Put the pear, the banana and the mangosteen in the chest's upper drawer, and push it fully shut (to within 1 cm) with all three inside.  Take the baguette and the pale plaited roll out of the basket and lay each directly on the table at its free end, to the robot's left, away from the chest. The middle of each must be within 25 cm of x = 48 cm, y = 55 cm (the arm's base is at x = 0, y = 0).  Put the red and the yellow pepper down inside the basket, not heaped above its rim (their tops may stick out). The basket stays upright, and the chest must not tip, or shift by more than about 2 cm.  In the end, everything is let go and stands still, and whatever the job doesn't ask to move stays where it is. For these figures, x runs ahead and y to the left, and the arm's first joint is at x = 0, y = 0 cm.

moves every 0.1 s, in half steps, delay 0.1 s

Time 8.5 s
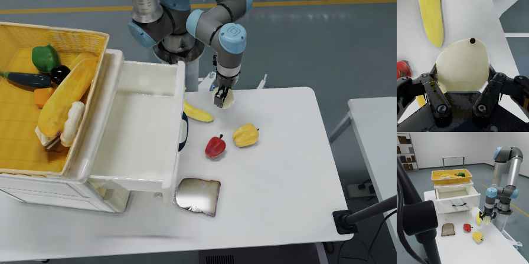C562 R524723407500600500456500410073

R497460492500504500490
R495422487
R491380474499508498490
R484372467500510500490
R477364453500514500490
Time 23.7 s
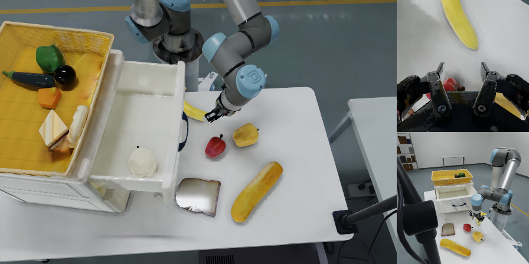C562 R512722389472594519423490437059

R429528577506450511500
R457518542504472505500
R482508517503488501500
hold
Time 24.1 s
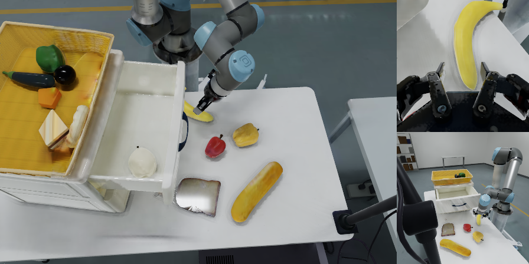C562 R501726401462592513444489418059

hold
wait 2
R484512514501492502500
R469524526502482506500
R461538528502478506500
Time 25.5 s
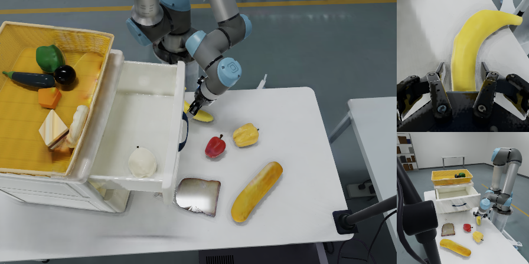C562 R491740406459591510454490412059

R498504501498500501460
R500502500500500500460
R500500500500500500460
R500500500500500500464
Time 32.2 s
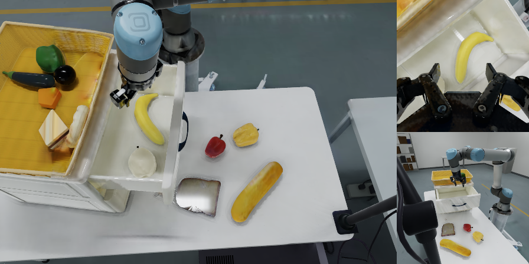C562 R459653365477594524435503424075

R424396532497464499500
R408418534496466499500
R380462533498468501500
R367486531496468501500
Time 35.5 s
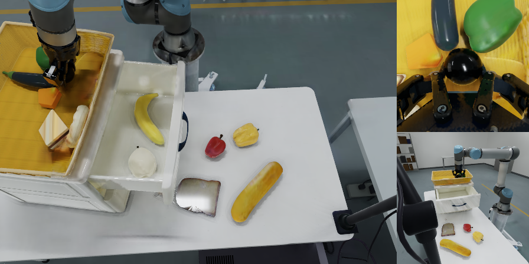C562 R412653377470595508474500403051

R523434494500502500490
R532440493500504500490
R526464495
R512486498
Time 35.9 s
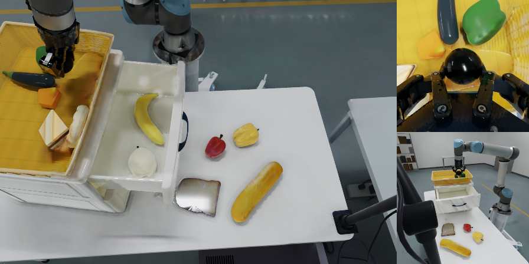C562 R416642376470595509473500404051

hold
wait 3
R532478495500502500490
R562458489500504500490
R603454479500508500490
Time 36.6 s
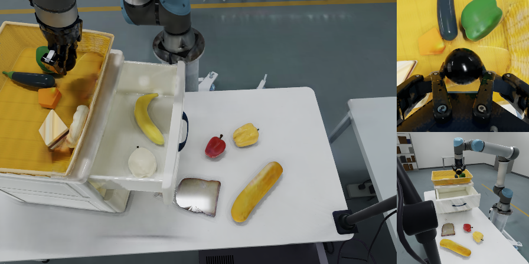C562 R420639375470595509472500404051

R621468475500510500490
R636492470500512500490
R634510466500514500490
R624544461500514500490
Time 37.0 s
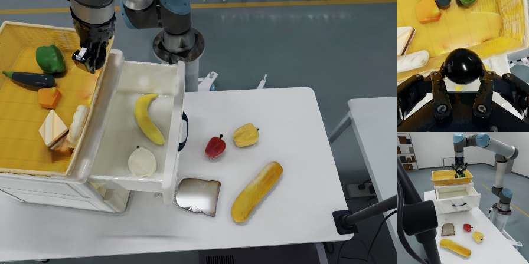C562 R442634371471595511466500406051

R612562457500516500490
R584592454500516500490
R562606453500516500490
R527626455500514500490
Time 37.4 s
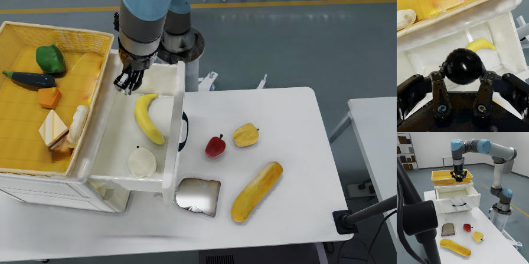C562 R461646363472595514456500410051

R508630455500514500490
R481628462500514500490
R467620467500512500490
R455608473500510500490
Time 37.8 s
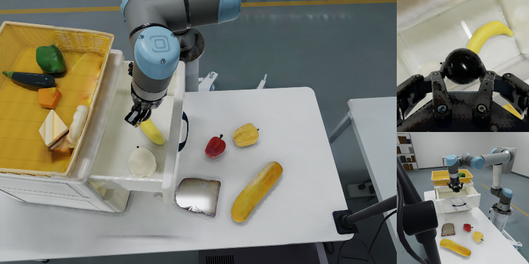C562 R462669355474595516449500414051

R452598476500508500490
R452584483500506500490
R453576487
R461564490500504500490
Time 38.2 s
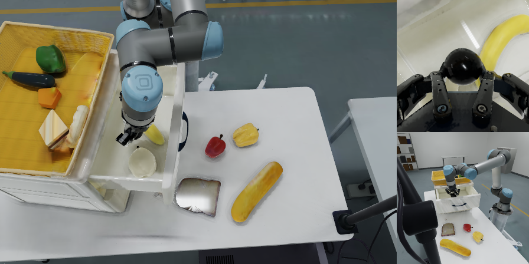C562 R455685351474595517445500417051

R464558493
R475548500
R480542505
R489530506
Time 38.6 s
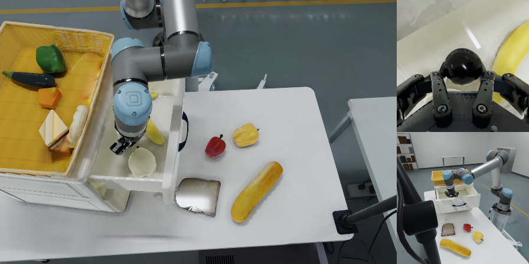C562 R448697350475595517443500418051

R491524505
R495512504501502502516
R496506501501502502516
R498502501500500500516
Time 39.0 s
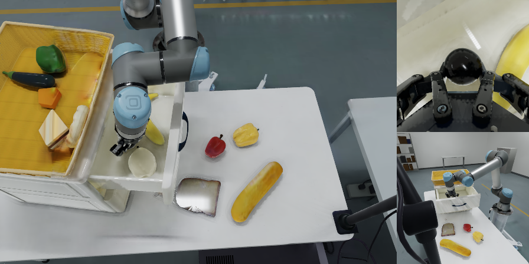C562 R447700351474595518443500418054

R500500500500500500511
hold
hold
hold
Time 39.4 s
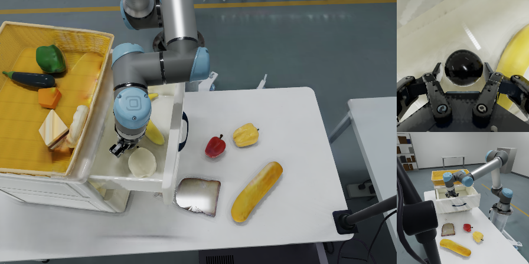C562 R447701351474595518442500418067

hold
R508472493
R515442488
R525418485499500498500
R526418489499502496500
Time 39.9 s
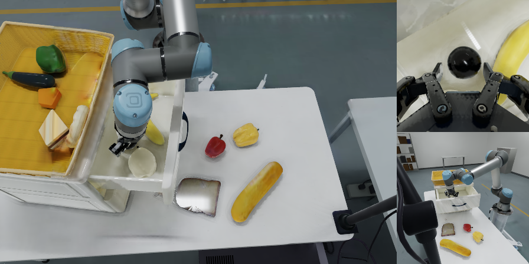C562 R448694349474595518443500418067

R552410499497514486500
R575402508497524478500
R587388519496534470500
R581384521495538466500
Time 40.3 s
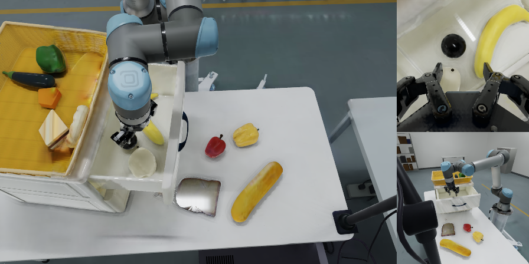C562 R459678350485597519435505424067

R561374523493546460500
R546368524493550456500
R510370522493552454500
R486378520493552454500
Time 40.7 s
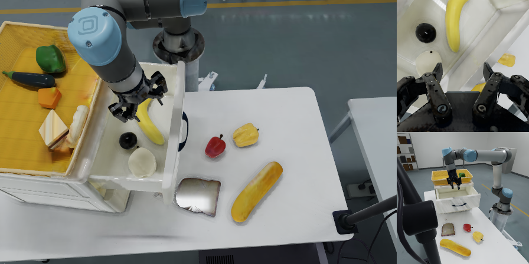C562 R470655354516598514419521445067

R445396513493552454500
R429406510493552454500
R399428503492554452500
R388440501492554452500
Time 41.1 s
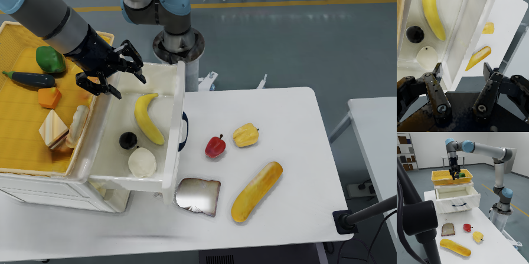C562 R462638356543590502415541468067

R371466494493550454500
R365482489494546458500
R378510483495538466500
R395524483497532473500
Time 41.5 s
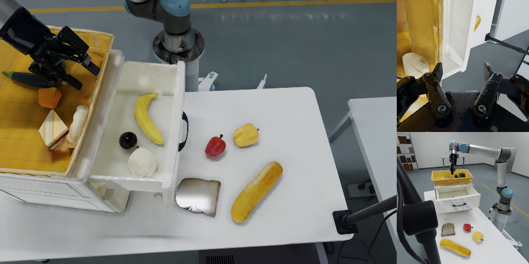C562 R437630355566572478425566494067

R443524488499516485500
R475512496500506494500
hold
hold
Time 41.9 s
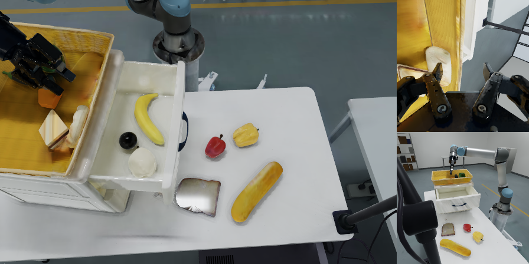C562 R427633353569566470431573500067

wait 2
R499502498
R497504499
R497506499499502498500
R497506499
R496506499
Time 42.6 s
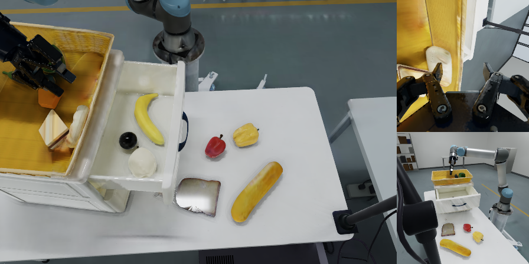C562 R427634353570565470432573500067

R496502499
R496504499
R496504499
R496504499502502499500
R496506499
R497506499501502497500
R496508499
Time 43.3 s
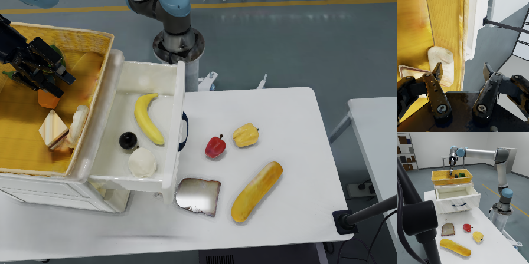C562 R427635352570565469432573501067

R496506499
R496506499499502498500
R497506499
R497506499
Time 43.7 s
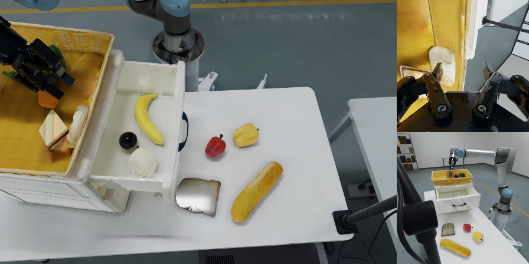C562 R426636352570564469433574501067

R497504499500502500500
R497504499
R497506499499504498500
R498502501
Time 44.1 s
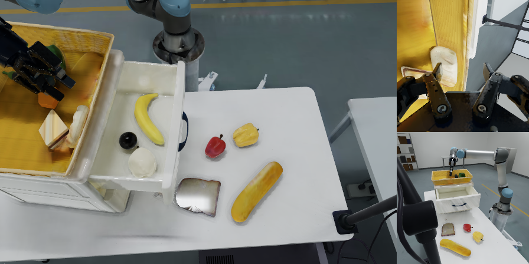C562 R426637352570564468433575502067

R496504501
R496502501
R496504499499502498500
R497506499
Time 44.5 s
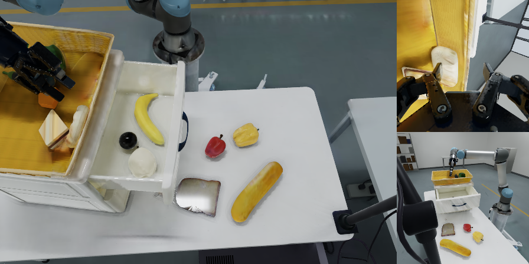C562 R426637352570563467434575502067

R497506499
R497506499502502499500
R497506499
R497506499501502497500
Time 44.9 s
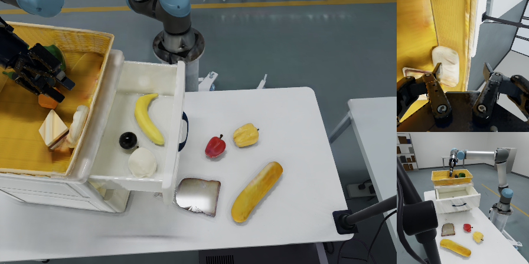C562 R426638351571562466435576503067

R497506499
R497506499499502498500
R497508499
R497506499
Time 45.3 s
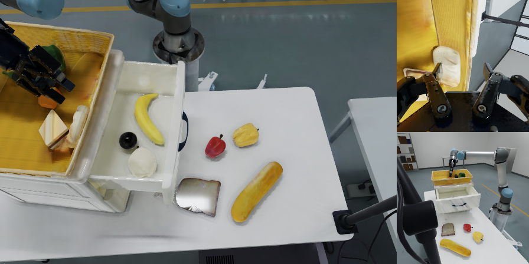C562 R425639351571561466436576503067

R497502499499502498500
R499504498
R499506498
R500506500
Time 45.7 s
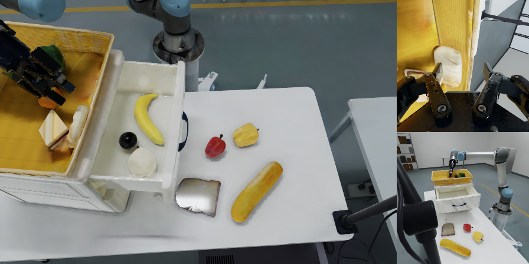C562 R425640351571561465436577504067

R500506500500502500500
R499506498
R499504498
R499502498499502498500
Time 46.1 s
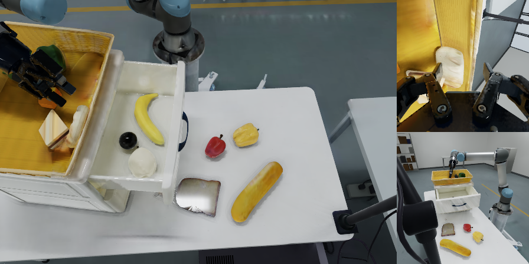C562 R425641350571561464436577504067

R502504499
R502506499
R500504500
R500504500
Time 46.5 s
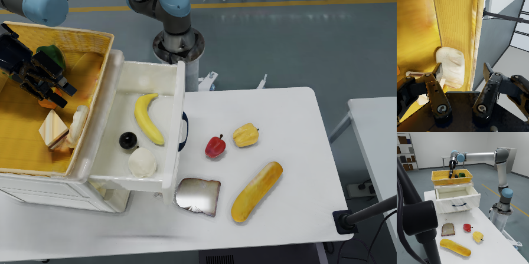C562 R425642350571560463437578505067

R502504499
R502506499
R502504499
R502504499
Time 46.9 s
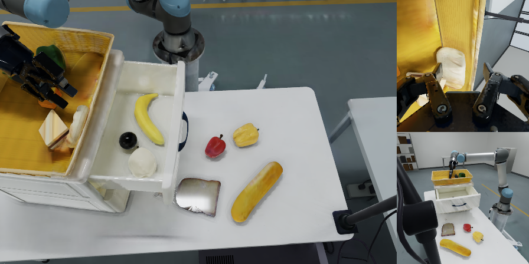C562 R426643350571560463437577505067

R502504499
R502504499
R502504499
R504504499
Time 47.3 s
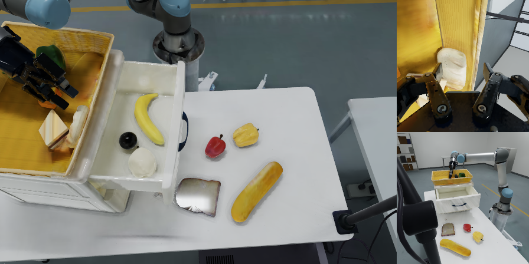C562 R426644350571560463437577505067

R504506499
R502506499
R502504499
hold
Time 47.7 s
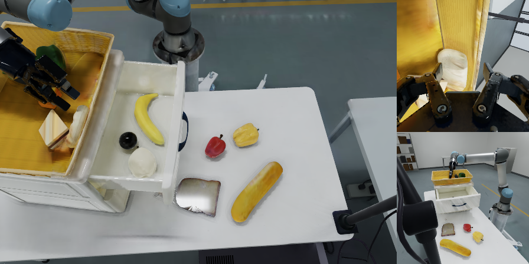C562 R426645349571560463437577505067

R502504499
R502504499
R502506499
R502504499
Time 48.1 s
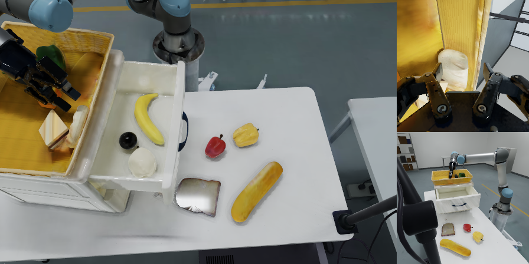C562 R427645349571560463437577505067

R502504499
R504504499
R504506499
R502506499
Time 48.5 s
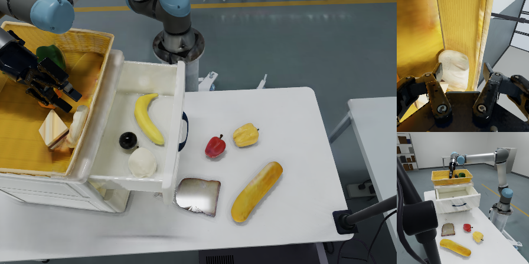C562 R427646349571560463437577505067

R502504499
R502504499
R502504499
R502504499
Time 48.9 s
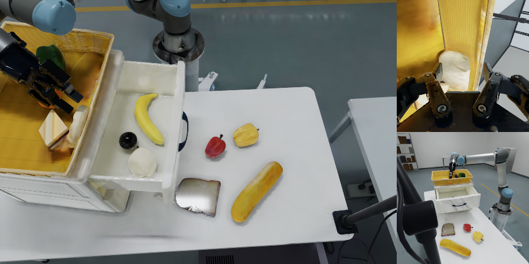C562 R428647349571560463437577505067

R502506499
R502504499
R502504499
R502504499
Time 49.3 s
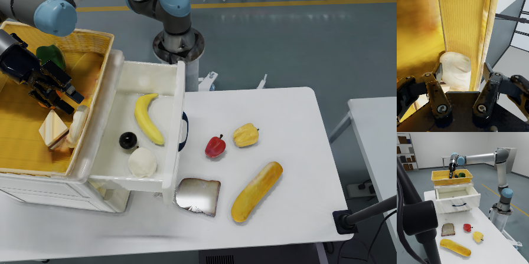C562 R428648349571560463437577505067

R502506499
R502504499
hold
R502504499
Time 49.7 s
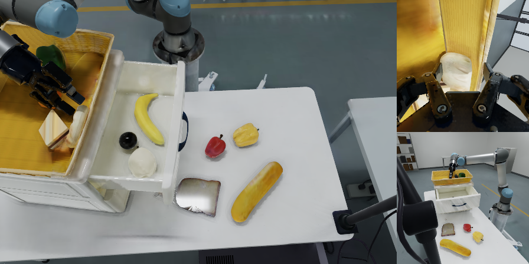C562 R428648349571560463437577505067

R502506499
R502506499
R502504499
R502504499
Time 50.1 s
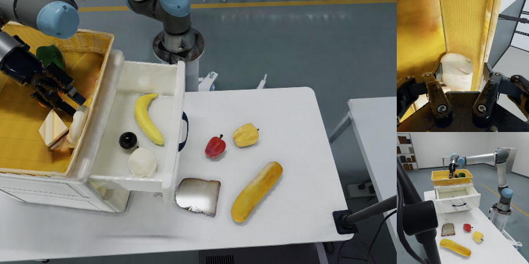C562 R429649348571560463437577504067

R501506497
R501506497
R502506499
R502506499
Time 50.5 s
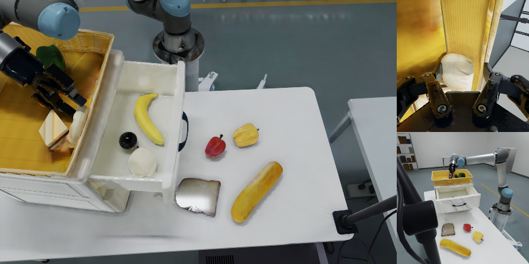C562 R429650348571560463437577504067

R502506499
R502504499
R502506499
R502504499
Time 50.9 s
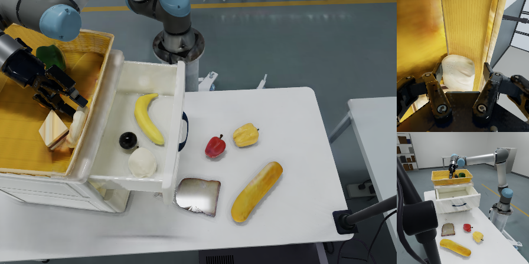C562 R429651348571560463437577504067

R502506499
R502506499
R502506499
R500500500
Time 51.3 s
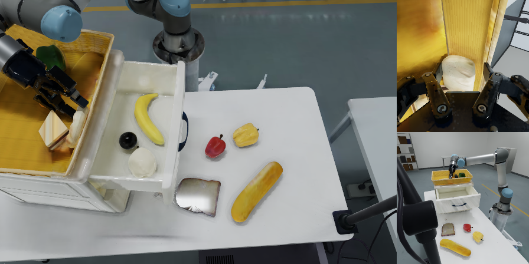C562 R430651348571560463437578504067

hold
R500498500
hold
R502498499
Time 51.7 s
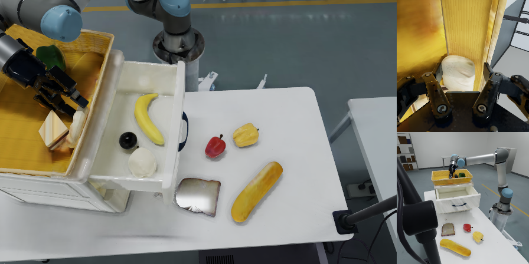C562 R430651348571560463437578505067

R506496500
R515496499
R521496499
R515502499
R506506500
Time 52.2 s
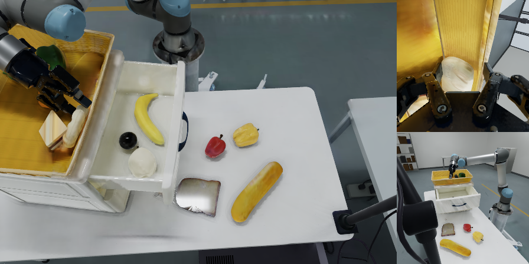C562 R432650348571560463437578505067

R498510501500500500460
R496514501500500500460
R496512501500500500460
R496506501500500500460
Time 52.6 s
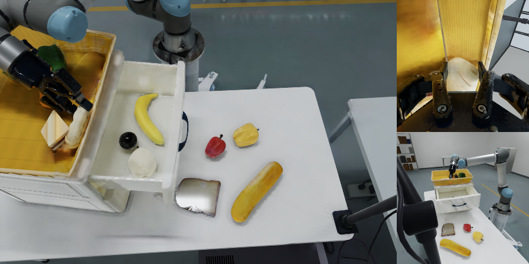C562 R432651348571560463437578504049

R496494499500500500460
R496484499500500500460
R496466501500500500460
R498460501
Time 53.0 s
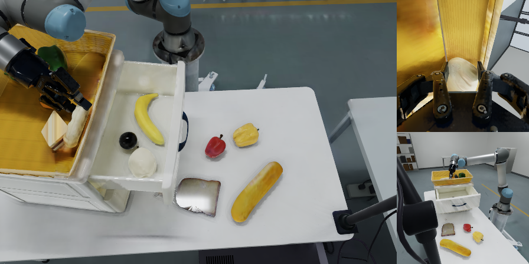C562 R432650348571560463437578504048

R503446501501502502490
R506438500501502504490
R506456500
R502480499
